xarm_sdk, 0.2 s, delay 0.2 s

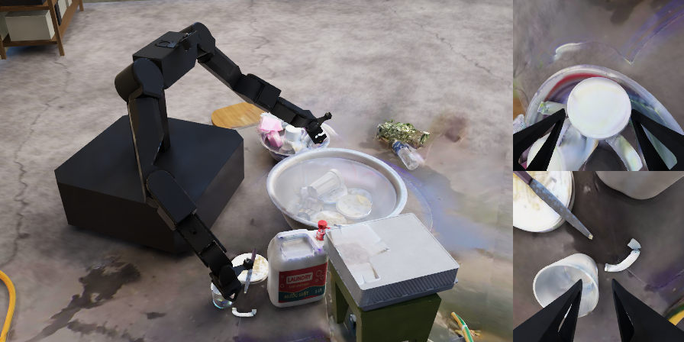R 402 -441 65, 8 17 -98, 80 -59 -3, 44. L 426 590 122, 11 61 -79, 70 -61 -37, 98. Camera 871 -1465 1331, -28 78 -56, 94 34 0
right.set_servo_cartesian([401.8, -440.6, 65.4, -178.0, -10.7, 53.1])
right.set_gripper_position(372)
left.set_servo_cartesian([426.0, 590.2, 122.1, -154.7, -29.3, 36.0])
left.set_gripper_position(835)

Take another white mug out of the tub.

right.set_servo_cartesian([401.8, -440.5, 65.5, -178.0, -10.8, 53.1])
left.set_servo_cartesian([427.0, 598.0, 110.5, -154.7, -29.1, 36.3])
left.set_gripper_position(845)
